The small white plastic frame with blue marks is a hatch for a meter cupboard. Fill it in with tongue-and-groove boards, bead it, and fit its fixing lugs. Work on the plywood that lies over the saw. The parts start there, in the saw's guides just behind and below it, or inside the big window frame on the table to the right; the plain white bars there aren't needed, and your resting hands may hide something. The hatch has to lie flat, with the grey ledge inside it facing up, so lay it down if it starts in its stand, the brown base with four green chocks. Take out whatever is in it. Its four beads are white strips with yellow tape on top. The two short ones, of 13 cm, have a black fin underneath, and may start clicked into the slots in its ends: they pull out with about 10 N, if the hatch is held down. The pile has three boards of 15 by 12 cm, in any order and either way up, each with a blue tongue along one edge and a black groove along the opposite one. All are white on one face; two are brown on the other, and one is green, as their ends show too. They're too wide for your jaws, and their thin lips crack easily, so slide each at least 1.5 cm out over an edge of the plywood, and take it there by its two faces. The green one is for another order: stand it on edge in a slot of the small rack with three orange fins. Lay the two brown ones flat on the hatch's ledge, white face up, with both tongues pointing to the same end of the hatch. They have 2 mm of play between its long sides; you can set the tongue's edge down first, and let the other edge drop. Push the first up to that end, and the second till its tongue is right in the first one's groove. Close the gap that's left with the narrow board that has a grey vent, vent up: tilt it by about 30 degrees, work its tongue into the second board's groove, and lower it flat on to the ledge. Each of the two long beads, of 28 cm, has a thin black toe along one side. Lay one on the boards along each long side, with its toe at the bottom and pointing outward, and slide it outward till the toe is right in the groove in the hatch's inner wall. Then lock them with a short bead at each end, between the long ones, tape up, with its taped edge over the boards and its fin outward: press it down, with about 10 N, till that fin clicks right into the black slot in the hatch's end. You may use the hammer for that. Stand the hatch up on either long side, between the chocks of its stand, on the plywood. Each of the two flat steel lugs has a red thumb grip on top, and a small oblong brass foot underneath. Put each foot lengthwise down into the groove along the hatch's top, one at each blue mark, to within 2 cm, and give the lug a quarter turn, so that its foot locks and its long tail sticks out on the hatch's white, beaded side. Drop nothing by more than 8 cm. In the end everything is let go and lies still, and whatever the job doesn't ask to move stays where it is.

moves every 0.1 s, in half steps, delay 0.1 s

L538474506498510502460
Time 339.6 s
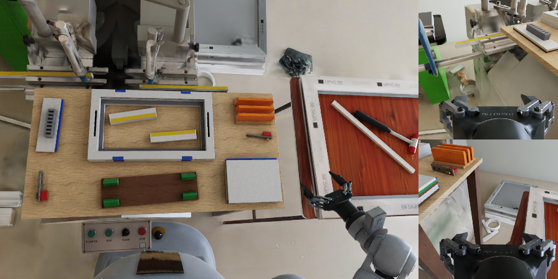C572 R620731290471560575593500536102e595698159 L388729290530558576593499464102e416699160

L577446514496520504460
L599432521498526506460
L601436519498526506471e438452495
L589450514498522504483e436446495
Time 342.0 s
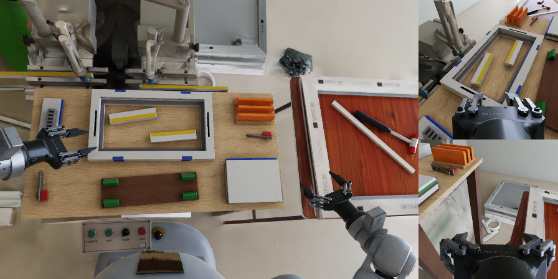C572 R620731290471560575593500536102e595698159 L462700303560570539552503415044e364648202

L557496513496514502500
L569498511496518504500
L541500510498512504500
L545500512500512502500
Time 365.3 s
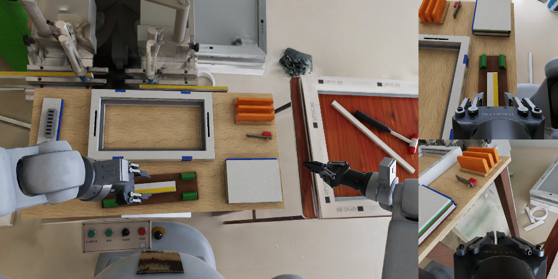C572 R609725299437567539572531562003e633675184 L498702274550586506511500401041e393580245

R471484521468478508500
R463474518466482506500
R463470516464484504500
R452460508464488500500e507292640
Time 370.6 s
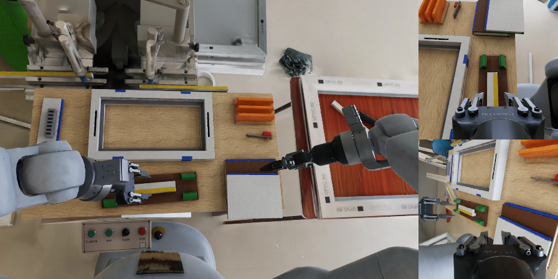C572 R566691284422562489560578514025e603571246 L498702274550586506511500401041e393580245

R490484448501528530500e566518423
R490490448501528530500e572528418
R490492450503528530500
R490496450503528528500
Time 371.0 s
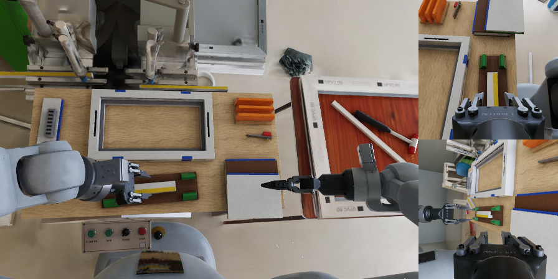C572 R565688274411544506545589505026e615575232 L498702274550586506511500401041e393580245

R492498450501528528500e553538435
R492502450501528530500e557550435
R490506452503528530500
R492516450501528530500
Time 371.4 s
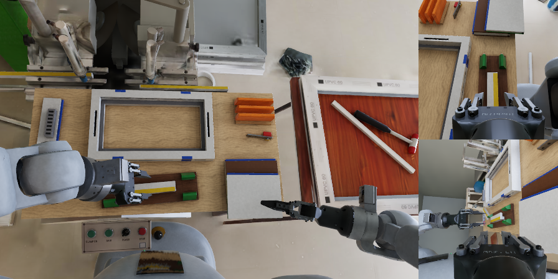C572 R563688264407525526526596501026e626584221 L498702274550586506511500401041e393580245

R492526448499526530500
R494546456499522524500e561596471
R496562468499518518500e557604469
R499560478501516514500
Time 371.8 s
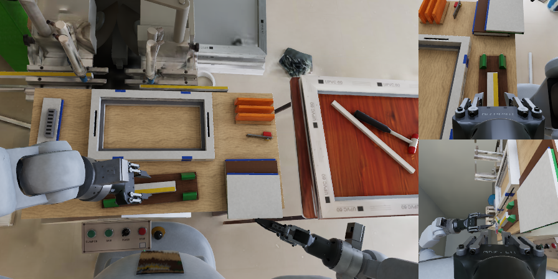C572 R562694255409507542508600499026e637600217 L498702274550586506511500401041e393580245

R499554482500510508500
R502546490500504504500
R502538494500502502500
R502530496
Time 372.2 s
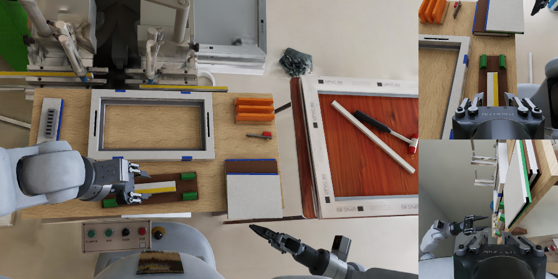C572 R561704252412502547502600499026e643615214 L498702274550586506511500401041e393580245

R502524496500502502500
R502520496
R500518496
R500514498
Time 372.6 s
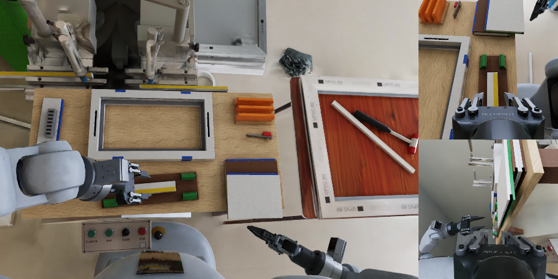C572 R562709251412501548500600500026e645621214 L498702274550586506511500401041e393580245

R500514498500502500500
R502514498
R502514498
R502510498498502502500
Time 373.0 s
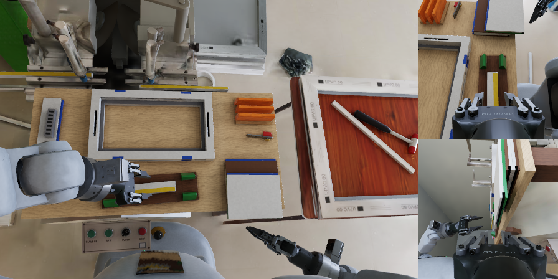C572 R561711251413500549500600500026e645623213 L498702274550586506511500401041e393580245

R500506498
hold
hold
hold
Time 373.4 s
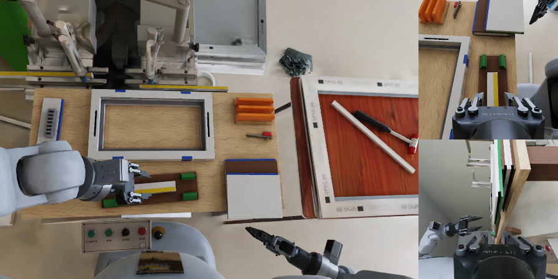C572 R561712250413500549499600499026e646625213 L498702274550586506511500401041e393580245

R503504522500496498500
R502504538500492498500
R502500542504492500500
R502500534
R499500528
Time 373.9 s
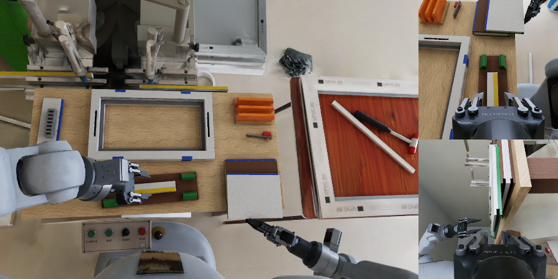C572 R562712256411500546499600499026e646625213 L498702274550586506511500401041e393580245

R499500524
R499500514
R501500512
R501498514
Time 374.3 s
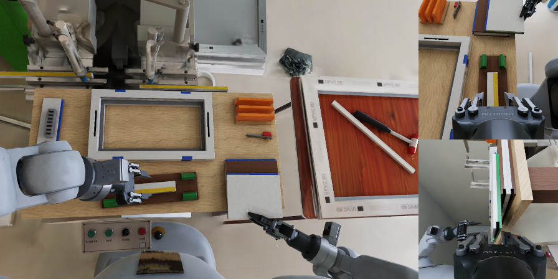C572 R562713260411500545499600499026e646627212 L498702274550586506511500401041e393580245

R501498514
R499500514
R499500514
R501498514
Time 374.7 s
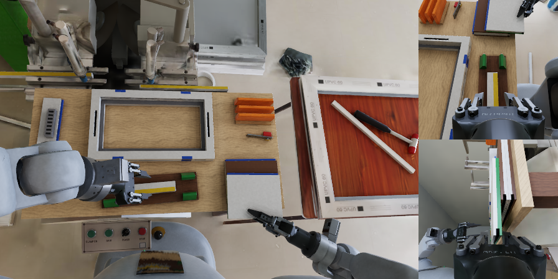C572 R561713262411500545499600499026e646627212 L498702274550586506511500401041e393580245

R500498510
R500500506502500498474
R500500502500500500474
R500498502500500500485
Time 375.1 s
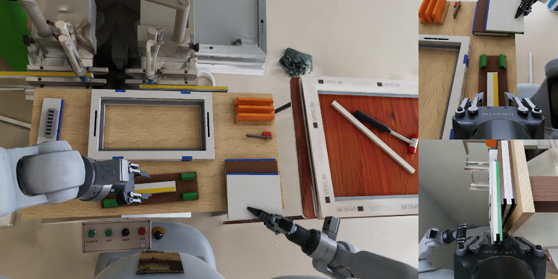C572 R562713263411500545499600499013e646627212 L498702274550586506511500401041e393580245

R500500502500500500491
R500500502500500500491
R500500502500500500491
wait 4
R508468502502498498491
R514436501504496496491
R513440519515488487491
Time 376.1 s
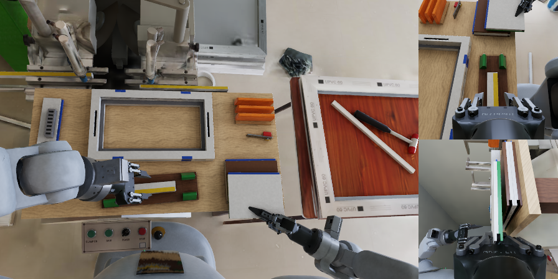C572 R563709264411501545500600499010e645624212 L498702274550586506511500401041e393580245

R508464536521480481491
R508476546525478479491
R510480548527478479491
R510482548525478479491
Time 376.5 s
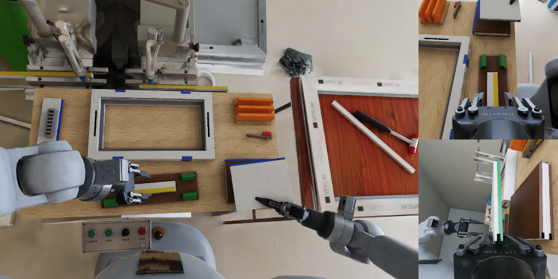C572 R564702270406507533512598514010e643615211 L498702274550586506511500401041e393580245

R510484548525478479491
R510484548525478479491
R510482550525478481491
R510482550527480481491
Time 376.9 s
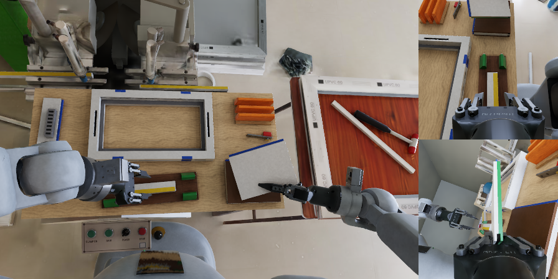C572 R566700279403518518523592532010e644617209 L498702274550586506511500401041e393580245

R510482550527480481491
R508482550525478481491
R508480550525478481491
R508478552525480481491
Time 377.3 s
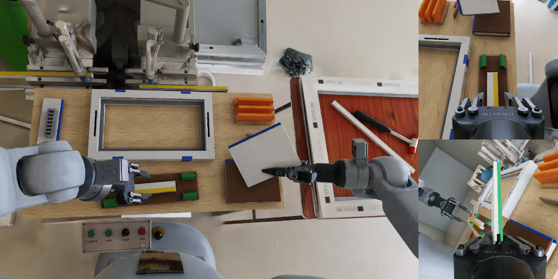C572 R569698288405531507530580552010e646626209 L498702274550586506511500401041e393580245

R508478552527480481491
R508478552527478483491
R506476552525478483491
R505474554525480483491
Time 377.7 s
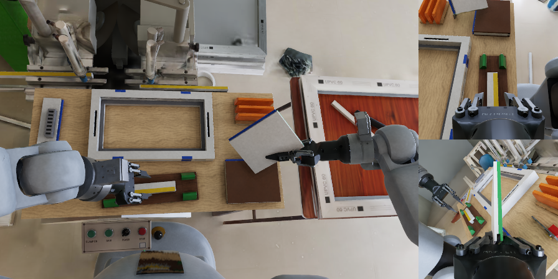C572 R571697295410543499532567567010e647640211 L498702274550586506511500401041e393580245

R505472554527480483491
R504474552527478483491
R508480548525478481491
R514484549525476477491e497428564
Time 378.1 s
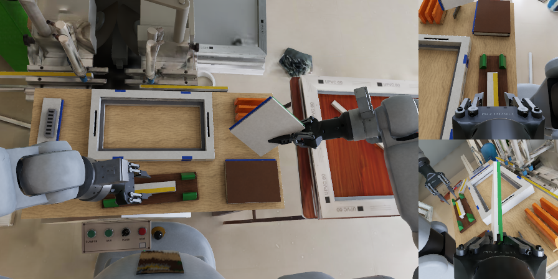C572 R572693305417555495528551581010e646652221 L498702274550586506511500401041e393580245

R517482553527474475491e493424566
R519480557529472473491e489422565
R519480557529474473491e487428561
R516480551525478475491
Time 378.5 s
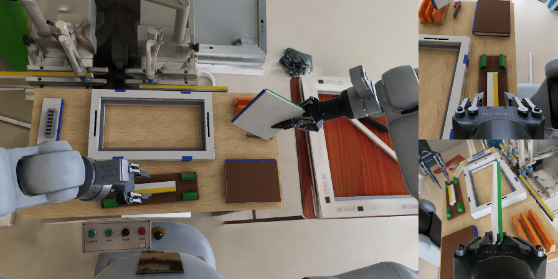C572 R574691314427568492520533592010e645640233 L498702274550586506511500401041e393580245

R514486545523478477491
R508486542521478481491
R508490534517484483491
R507492526513488487491
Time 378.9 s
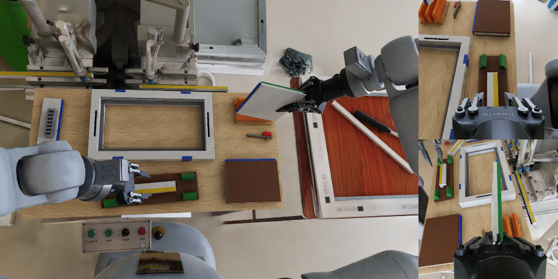C572 R576687325442581495507512599010e641630243 L498702274550586506511500401041e393580245

R505502518510490492491
R505510514508492494491
R504512510506494496491e494478506
R502512506504496496491e494476504
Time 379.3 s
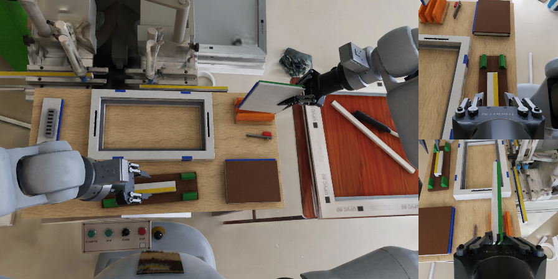C572 R577688329447584497501504600010e640628246 L498702274550586506511500401041e393580245

R504510504502496494491
R502510504502496496491
R502510506504496496491
R504512506
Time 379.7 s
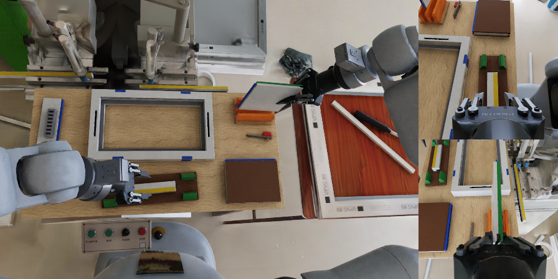C572 R578690331449586498499502600010e639625247 L498702274550586506511500401041e393580245

R502508500e496484500
R502504498e498484500
hold
hold
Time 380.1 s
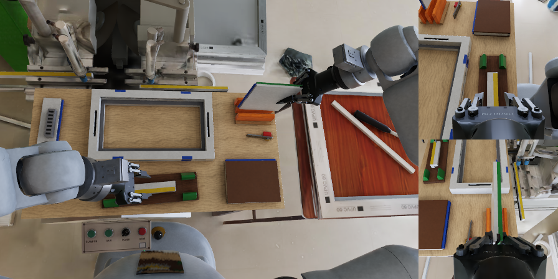C572 R578691331450587498498501600010e639624247 L498702274550586506511500401041e393580245

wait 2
R502516498502498496491
R504528498502496494491
R502534496
R500534496
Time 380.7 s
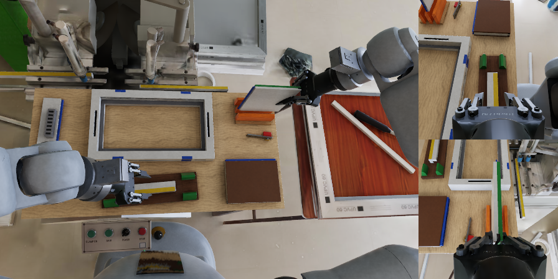C572 R579694332452588499497500600010e639624247 L498702274550586506511500401041e393580245

R500532496
R500528496e498490500
R502522498e496486500
R500512498
